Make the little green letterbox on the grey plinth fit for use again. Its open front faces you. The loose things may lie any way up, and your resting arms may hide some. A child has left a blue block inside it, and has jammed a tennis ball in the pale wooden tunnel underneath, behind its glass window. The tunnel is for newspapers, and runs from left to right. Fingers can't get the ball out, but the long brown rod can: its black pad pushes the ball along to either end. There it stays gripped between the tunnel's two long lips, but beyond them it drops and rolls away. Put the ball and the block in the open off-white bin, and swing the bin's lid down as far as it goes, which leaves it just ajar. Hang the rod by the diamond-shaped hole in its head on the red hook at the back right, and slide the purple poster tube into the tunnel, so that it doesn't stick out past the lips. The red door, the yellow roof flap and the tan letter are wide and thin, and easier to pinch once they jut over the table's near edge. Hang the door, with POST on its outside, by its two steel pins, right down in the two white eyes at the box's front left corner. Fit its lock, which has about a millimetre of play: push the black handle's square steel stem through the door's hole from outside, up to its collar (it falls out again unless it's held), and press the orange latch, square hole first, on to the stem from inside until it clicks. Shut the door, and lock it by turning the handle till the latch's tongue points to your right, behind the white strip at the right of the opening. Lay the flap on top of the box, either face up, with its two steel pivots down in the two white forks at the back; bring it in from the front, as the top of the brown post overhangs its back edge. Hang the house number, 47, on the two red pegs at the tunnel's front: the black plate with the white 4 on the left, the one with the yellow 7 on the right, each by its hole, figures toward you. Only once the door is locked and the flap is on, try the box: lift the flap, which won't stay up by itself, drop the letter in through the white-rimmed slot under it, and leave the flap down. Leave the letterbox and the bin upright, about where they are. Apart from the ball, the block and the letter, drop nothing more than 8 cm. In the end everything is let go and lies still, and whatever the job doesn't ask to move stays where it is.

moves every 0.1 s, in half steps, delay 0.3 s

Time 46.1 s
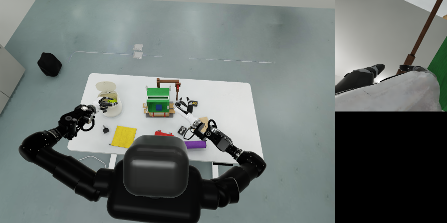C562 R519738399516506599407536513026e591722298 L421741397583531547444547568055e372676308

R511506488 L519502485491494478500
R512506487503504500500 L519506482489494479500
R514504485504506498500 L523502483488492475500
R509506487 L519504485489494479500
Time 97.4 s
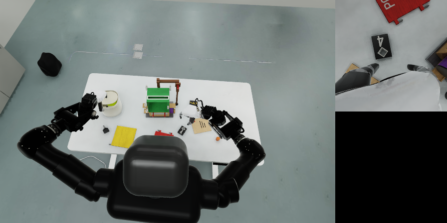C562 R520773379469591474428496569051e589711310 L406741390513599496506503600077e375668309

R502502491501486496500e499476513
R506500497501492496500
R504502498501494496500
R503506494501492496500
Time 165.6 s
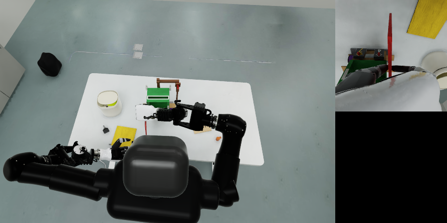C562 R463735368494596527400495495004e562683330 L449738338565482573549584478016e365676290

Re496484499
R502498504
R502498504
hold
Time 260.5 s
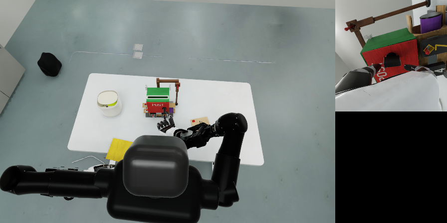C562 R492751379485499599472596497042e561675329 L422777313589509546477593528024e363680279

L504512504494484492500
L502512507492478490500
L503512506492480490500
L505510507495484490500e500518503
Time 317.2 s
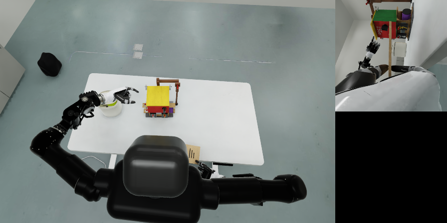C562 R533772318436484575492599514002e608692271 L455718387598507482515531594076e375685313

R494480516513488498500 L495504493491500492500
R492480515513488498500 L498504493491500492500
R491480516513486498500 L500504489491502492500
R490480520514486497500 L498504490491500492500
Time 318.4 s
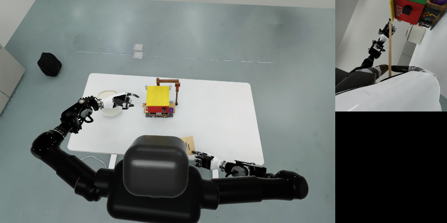C562 R527760328416473547491593537002e608688273 L455719382597484481524544586076e374688312

R488480522514488494500 L500504492492500490500
R485478519514488494500 L500506492491500492500
R489486515510492495500 L500504494493500493500
R488484513510492495500 L498504493493500493500
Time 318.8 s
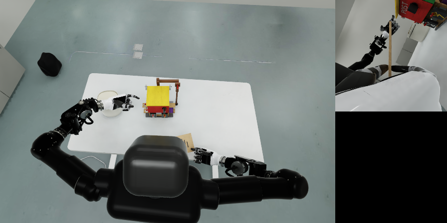C562 R525757331412474539492590543002e608688274 L455719380596478482527547584076e373689312

R486482515511490494500 L500504492491500492500
R485478519512490492500 L500506492491500492500
R484480521512488492500 L500504492491500492500
R488484513510492495500 L500504494494500495500
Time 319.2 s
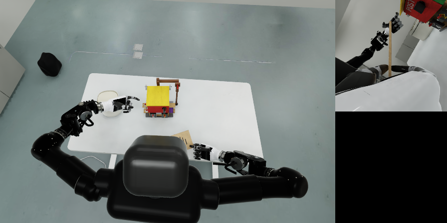C562 R524754334408476531494587549002e607688275 L455719379594472483530550581076e373690311

R489484515510492495500 L500504492494500495500
R486482515512490492500 L501504490491500492500
R485480519514490491500 L501504490490500491500
R485480519512490492500 L501504490491500492500
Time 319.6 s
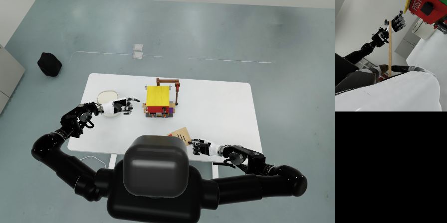C562 R522751338405478524495583555002e607687277 L455719377593466485532552579076e373691311

R486484512510492495500 L501504493494502495500
R488486513510494492500 L501504493494502492500
R488484516511492491500 L501504493491498492500
R484478518514490491500 L501506490491498492500
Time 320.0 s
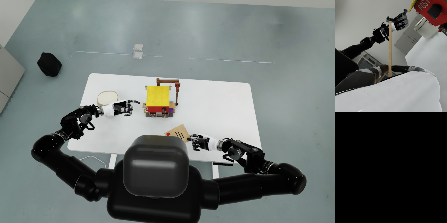C562 R520747342403483516496579562002e607687278 L455720376591460487535555576076e373692310

R485478519514490491500 L500504489491500492500
R489484512508494494500 L498504493493500493500
R489486512510494492500 L500504494494500495500
R486484515512492490500 L503504494491498492500
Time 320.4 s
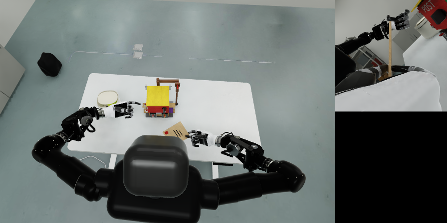C562 R518744345401489509498574568002e607687280 L455720374588454489538557573076e373693310

R484478518514492491500 L504504493490498491500
R482478516514492491500 L504506490490498491500
R486486509508494494500 L503504494494500495500
R486486509510494492500 L503504494494500495500
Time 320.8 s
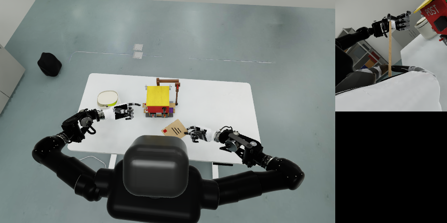C562 R516741349400495505500568573002e606687283 L455720373586449493540558570076e372694309

R488484513511492488500 L503502494491498492500
R484476515514492488500 L502506491490498491500
R485478516515494489500 L504506493491498492500
R484478515514492488500 L504506493490498493500
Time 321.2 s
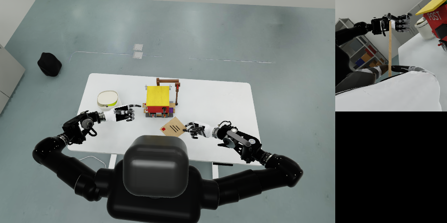C562 R514738352400502501502563578002e606686285 L455721372583445496543560568076e372695309

R484478515515492487500 L505504494488496492500
R484476518515492487500 L505506494490496491500
R485482513512492490500 L504506496491496492500
R485480516514494488500 L505508494488496492500
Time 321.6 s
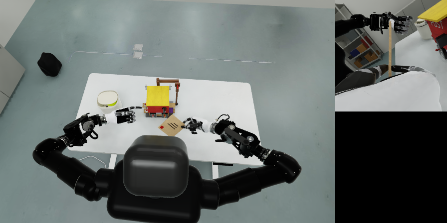C562 R512734355401512497504554584002e605685289 L456721371580440502545562564076e372696308

R485480516515494487500 L507506495488496492500
R482476514518494486500 L507506495488496492500
R485482511512494490500 L506506497491496492500
R483480509511494488500e488474519 L507508498491496492500
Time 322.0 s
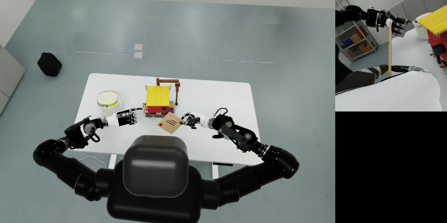C562 R510730359403522495505546589002e603684293 L456722371576435509547564561076e372697308

R486480515516494485500e484466521 L507508498488494492500
R484476515518494484500 L508506497488494492500
R486482509512496490500 L506504497491496495500
R486482506514494488500 L506506500490496493500
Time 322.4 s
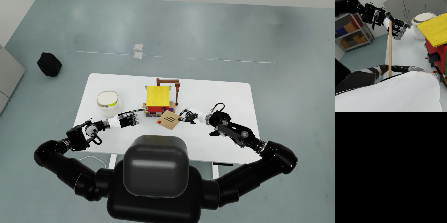C562 R508726362405532494506536593002e601681296 L457723371572432516549565558076e372698307

R485480511516494485500 L507506501488494492500
R481476512518494484500e477458517 L510508498488494492500
R487486505512496490500e482456508 L507506498491496495500
R489482506514496488500 L506506500491496495500
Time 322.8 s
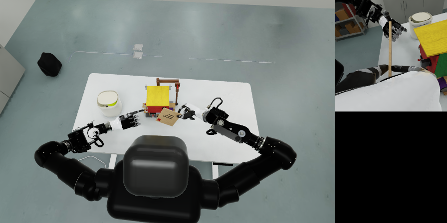C562 R507722365409542496507525597002e598677299 L458724371567430524550567556076e372699307

R486480509518496484500 L507504501490494493500
R483480509518496484500 L508504500490494493500
R485482505516496485500e475458507 L507504501491494492500
R486484506518496486500e473452503 L506506503491494492500
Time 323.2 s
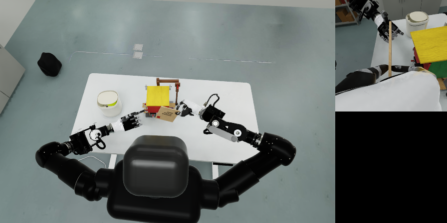C562 R505718368414551500507513599002e595670302 L459725371563429531550568553076e372701307

R487482505518496486500 L507506501491496495500
R489486503514496488500 L507504501493496496500
R490490502512498490500 L504502501494496497500
R492490500511500491500e476464497 L504502501494496497500
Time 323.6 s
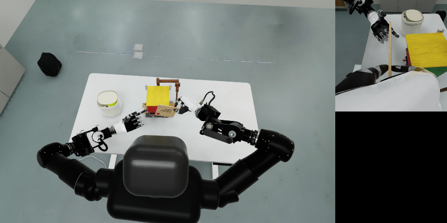C562 R503714371420559506507500600002e591663303 L460725372558428538552569551076e373702307

R492492500511498491500e473458494 L504502501496496496500
R490488502512496490500 L504502501494496495500
R492492500510498492500 L504502501494498497500
R494496500507500493500 L504502501496498499500
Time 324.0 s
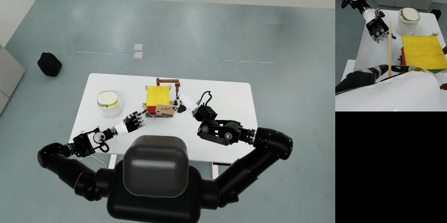C562 R502712372424564511507491599002e587658303 L461726373555428542552569550076e373703307

R496498499507498493500e473466491 L503500503497496497500
R493496499508498494500e468460487 L503500503496496496500
R494492500510498492500 L504502501496498496500
R493494499507498493500 L504500501
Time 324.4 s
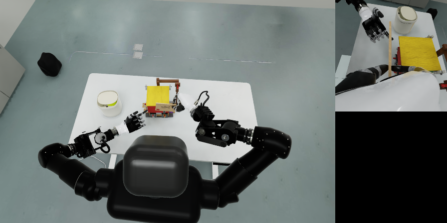C562 R501710373427567515506484599002e584654303 L462726373553429546552570549076e373704307

R494496500507500493500 L503500503497498497500
R494496500508500494500e468468490 L502500504496496499500
R496498499507498493500e465464485 L504500501494496497500
R494494497508498491500 L503500503
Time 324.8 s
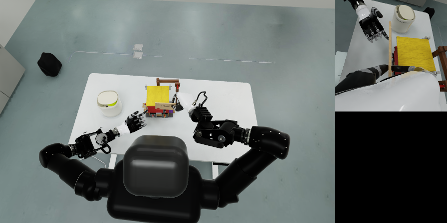C562 R501708373430569519505478597002e579648301 L462726373551429548552570548076e373704307

R493494499508498494500 L503500503497498497500
R496496499505498494500 L504500504496496496500
R499498499504500496500e471476487 L503502503
Re473478488
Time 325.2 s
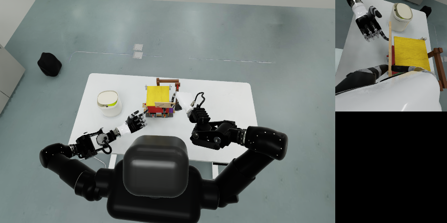C562 R500706374433570523504472596002e574643299 L463726374549429551552571547076e374705307

R497502497
R497504497
R497504497
R497504497
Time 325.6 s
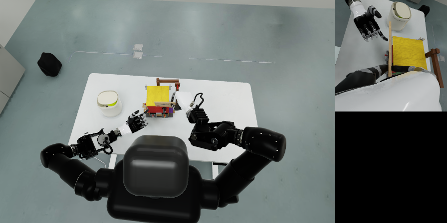C562 R500705374434571526504469595002e571640298 L463727374547430553553571547076e374705307

hold
hold
hold
hold
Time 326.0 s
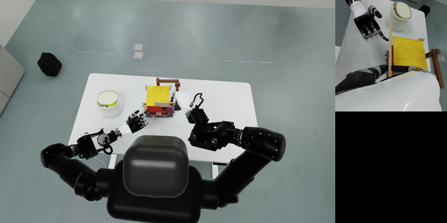C562 R500706374435571525503469595002e570640298 L463727374547430553553571547076e374705307

L500500511
L501498523
L503496530
L503498530
L502498518
L502476510
L503454508
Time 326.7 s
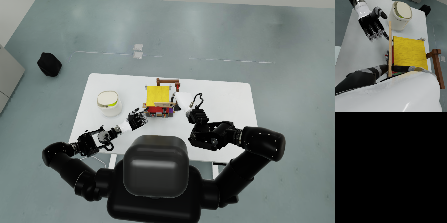C562 R499706374435571525503469595002e570640298 L463727379547430554553571547076e375706309

L502438510
L500432508
L501432514
L501436520
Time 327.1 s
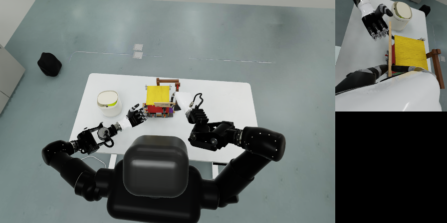C562 R499706373435571525503469595002e570640298 L463721382546430554553571547076e375704310

L501438528
L501440534
L500448541
L501454544
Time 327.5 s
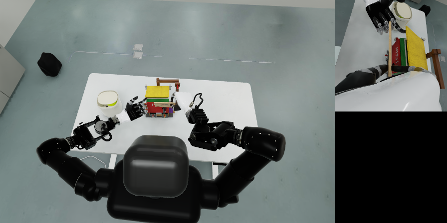C562 R499706373435571525503469595002e570640298 L463709386546430554553571546076e374698311

L502462542
L503468538
L502482524
L503490511
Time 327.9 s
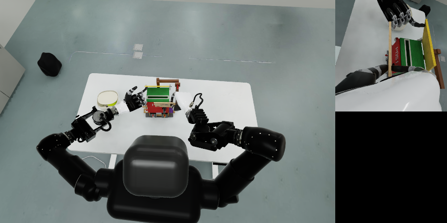C562 R499706373435571525503469595002e570640298 L463699394547430554553571547076e375695314

L502496507
L502496507
L502494507
L502494507
